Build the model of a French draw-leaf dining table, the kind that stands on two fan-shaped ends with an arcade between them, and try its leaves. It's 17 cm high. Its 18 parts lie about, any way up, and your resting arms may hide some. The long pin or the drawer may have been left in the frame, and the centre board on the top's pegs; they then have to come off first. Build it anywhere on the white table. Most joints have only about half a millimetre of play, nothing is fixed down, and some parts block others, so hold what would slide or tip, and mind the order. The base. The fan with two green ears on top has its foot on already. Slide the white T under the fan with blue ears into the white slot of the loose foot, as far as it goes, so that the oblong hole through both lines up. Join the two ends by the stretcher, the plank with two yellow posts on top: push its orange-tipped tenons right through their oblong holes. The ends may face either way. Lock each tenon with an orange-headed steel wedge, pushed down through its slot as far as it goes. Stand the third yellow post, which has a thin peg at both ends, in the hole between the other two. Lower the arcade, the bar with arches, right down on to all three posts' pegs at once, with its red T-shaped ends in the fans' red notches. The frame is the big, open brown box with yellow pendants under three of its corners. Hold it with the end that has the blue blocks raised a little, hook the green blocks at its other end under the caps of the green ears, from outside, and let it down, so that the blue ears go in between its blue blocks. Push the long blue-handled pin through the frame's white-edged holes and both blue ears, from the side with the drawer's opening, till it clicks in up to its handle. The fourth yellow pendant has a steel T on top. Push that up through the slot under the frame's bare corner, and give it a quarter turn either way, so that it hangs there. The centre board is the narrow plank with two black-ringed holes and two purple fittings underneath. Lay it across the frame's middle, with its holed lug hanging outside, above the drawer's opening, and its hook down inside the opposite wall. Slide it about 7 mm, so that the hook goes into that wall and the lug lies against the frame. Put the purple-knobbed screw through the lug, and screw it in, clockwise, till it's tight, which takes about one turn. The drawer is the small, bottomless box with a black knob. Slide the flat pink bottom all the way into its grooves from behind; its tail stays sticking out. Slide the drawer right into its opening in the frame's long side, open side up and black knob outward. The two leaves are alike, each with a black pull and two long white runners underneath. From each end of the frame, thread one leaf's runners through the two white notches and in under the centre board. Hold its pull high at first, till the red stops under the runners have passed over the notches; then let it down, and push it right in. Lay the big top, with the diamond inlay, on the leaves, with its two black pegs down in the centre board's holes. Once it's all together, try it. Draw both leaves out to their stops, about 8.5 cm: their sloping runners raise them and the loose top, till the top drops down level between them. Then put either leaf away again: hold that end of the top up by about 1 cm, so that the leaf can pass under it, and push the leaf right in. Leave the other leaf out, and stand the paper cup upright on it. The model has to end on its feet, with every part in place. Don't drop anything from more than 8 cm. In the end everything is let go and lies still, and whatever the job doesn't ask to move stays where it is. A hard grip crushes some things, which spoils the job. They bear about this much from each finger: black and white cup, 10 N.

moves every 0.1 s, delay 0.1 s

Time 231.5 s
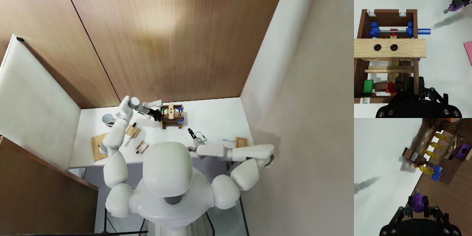C559 R513798399473550582455418535017e603738327 L469794422571571502504500400008e411728344

R467498506512509511490
R467498506512509511490
R470502506511510511490
R472500508512513512490e453595465
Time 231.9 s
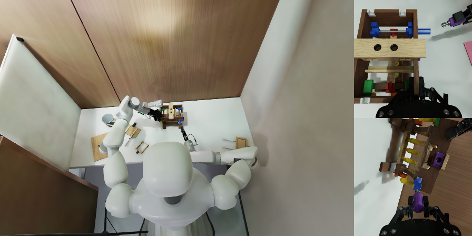C559 R500795401477530593472407523017e591760331 L469794423571571502504500400008e411728344

R471502507512513513490e443584462
R473504506511512512490e441563465
R477504505508510510490
R482501504506507507490
